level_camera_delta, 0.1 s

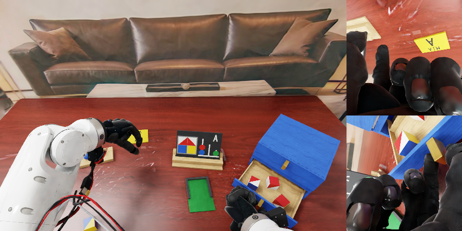R 255 590 232, 79 56 25, 42 -22 -88, 10, tips -46 -145 166, -21 -159 155, -30 -151 102, -14 -149 95, -3 -130 70. L -112 489 373, 63 76 -17, -1 22 97, 23, tips -22 140 199, -9 161 188, -1 133 118, 2 131 100, 14 126 83. Camera 616, 0 68 73, 100 0 0

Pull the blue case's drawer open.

R493499495500500501490t500500500r500500500 L500500500500500500503i500500500m500500500l500500500
